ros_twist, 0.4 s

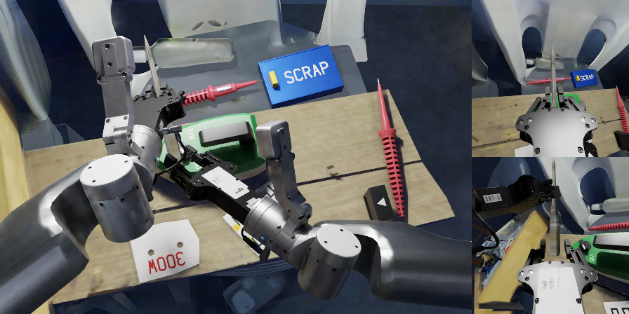R 437 72 226, 78 59 -21, 37 -70 -61, 35. L 527 88 271, 75 -24 -61, -12 -97 22, 13. Camera 124 68 1119, 32 -7 -95, -22 -97 0

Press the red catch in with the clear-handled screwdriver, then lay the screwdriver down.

right_twist: {linear: {x: 0.019, y: 0.015, z: -0.006}, angular: {x: 0.00, y: 0.00, z: 0.00}}
right_gripper: {position: 0.034}
left_twist: {linear: {x: 0.000, y: 0.000, z: 0.000}, angular: {x: 0.00, y: 0.00, z: 0.00}}
left_gripper: {position: 0.000}
